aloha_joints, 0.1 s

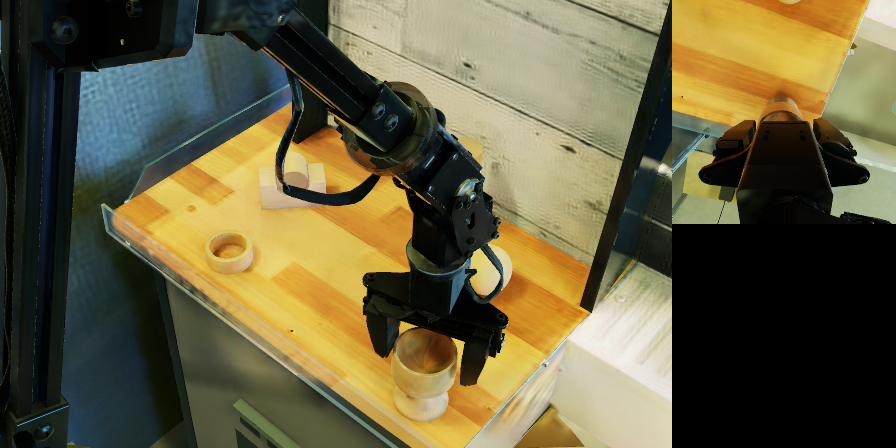R joints -4 15 35 3 36 -25, 279 -21 59, 4 0 -100, 33 -94 2, 56. Camera -54 -248 547, 53 51 -68, 69 -72 0
[-0.073, 0.270, 0.606, 0.051, 0.636, -0.445, 1.00]

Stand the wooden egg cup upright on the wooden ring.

[-0.077, 0.313, 0.606, 0.077, 0.619, -0.460, 1.00]
